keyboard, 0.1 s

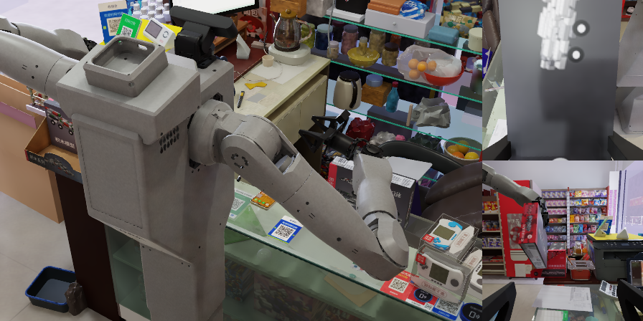R 208 1085 1718, -84 -24 49, 50 1 87, 86. L -346 1078 1888, 73 56 -40, -50 2 -87, 53. Base. Head 0 55. Camera 1466, 0 58 82, 100 0 0

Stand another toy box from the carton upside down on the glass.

R> a4 r1 j1 L> d27 r1 s5 k2 l3 x41
